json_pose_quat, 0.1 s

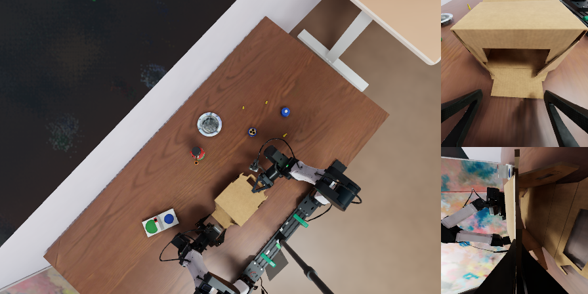R 239 -82 95, 10 95 -28, -2 -28 -96, 3. L 264 145 34, 0 -83 -56, -100 2 -2, 94. Camera 358 -5 1345, 10 -9 -99, -75 -66 -1
{"right": {"position": [0.239, -0.082, 0.095], "rotation": [0.600, -0.798, 0.039, -0.036], "gripper": 0.003}, "left": {"position": [0.264, 0.145, 0.034], "rotation": [0.325, 0.617, -0.634, 0.334], "gripper": 0.094}}

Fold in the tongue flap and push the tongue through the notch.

{"right": {"gripper": 0.000}, "left": {"position": [0.263, 0.146, 0.032], "rotation": [0.327, 0.617, -0.634, 0.332]}}
